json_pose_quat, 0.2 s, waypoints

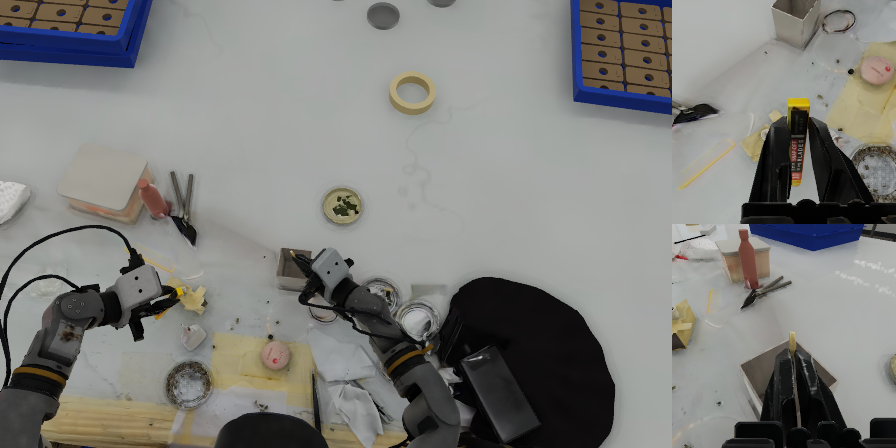R 390 45 90, 55 79 -29, 82 -58 -1, 2. L 282 238 148, 44 -58 -69, -85 -52 -10, 13. Camera 39 -40 1030, 42 2 -91, 11 -99 2
{"right": {"position": [0.390, 0.045, 0.090], "rotation": [0.280, -0.714, -0.365, -0.528], "gripper": 0.002}, "left": {"position": [0.282, 0.238, 0.148], "rotation": [0.152, 0.793, -0.464, 0.366], "gripper": 0.013}}

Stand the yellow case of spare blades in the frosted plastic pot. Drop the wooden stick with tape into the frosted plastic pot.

{"right": {"position": [0.387, 0.048, 0.088], "rotation": [0.283, -0.710, -0.377, -0.524], "gripper": 0.000}, "left": {"position": [0.290, 0.221, 0.156], "rotation": [0.166, 0.773, -0.449, 0.415], "gripper": 0.007}}
